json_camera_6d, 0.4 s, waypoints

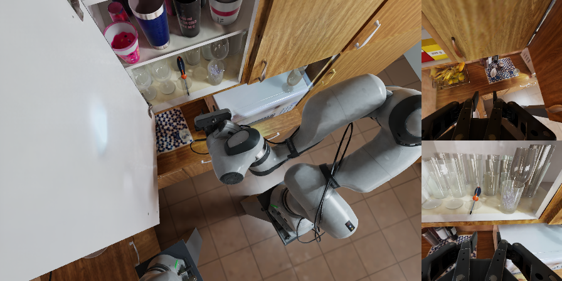R -9 -119 949, -20 -66 72, 96 -27 2, 44. L -478 213 681, -3 -36 93, 100 -8 0, 34. Camera 1497, 0 -25 -97
{"right": {"position": [-0.009, -0.119, 0.949], "rotation": [-0.179, -0.698, -0.693, 0.963, -0.268, 0.021], "gripper": 0.044}, "left": {"position": [-0.478, 0.213, 0.681], "rotation": [-0.074, -0.929, -0.362, 0.997, -0.081, 0.004], "gripper": 0.034}}

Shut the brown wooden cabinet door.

{"right": {"position": [0.075, -0.148, 1.018], "rotation": [-0.220, -0.802, -0.555, 0.970, -0.242, -0.034], "gripper": 0.044}, "left": {"position": [-0.415, 0.162, 0.666], "rotation": [0.233, -0.850, -0.473, 0.945, 0.313, -0.097], "gripper": 0.000}}
